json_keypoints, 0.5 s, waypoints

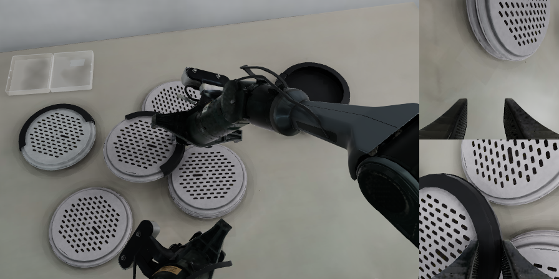R 388 -39 79, 33 42 -84, -5 -88 -46, 21. L 174 -53 79, 50 -42 -76, 44 -63 64, 33. Camera 7 -28 709, 50 -8 -86, -16 -99 0
{"right": {"points": [348.6, -89.4, 180.1, 388.8, -20.3, 88.3, 386.7, -56.7, 69.2]}, "left": {"points": [113.8, -3.4, 170.0, 185.6, -70.2, 96.0, 162.3, -36.7, 62.1]}}

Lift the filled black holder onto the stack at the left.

{"right": {"points": [369.9, -10.0, 179.9, 418.3, 45.4, 84.6, 415.8, 28.0, 75.2]}, "left": {"points": [113.8, -3.4, 170.0, 185.7, -70.3, 96.1, 162.2, -36.6, 62.0]}}
